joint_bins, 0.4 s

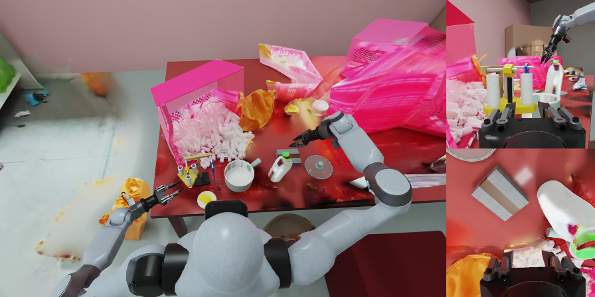R joints 56 29 -105 68 -112 24 53, 594 -385 236, 31 46 -83, -77 64 7, 49. L joints 79 -32 -21 -94 -53 -24 50, 414 197 166, 49 -87 0, -87 -49 0, 38. Camera -115 19 1256, 56 -4 -83, -6 -100 0

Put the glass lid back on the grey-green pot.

124 118 123 124 128 136 113 141 128 128 128 128 128 128 128 111
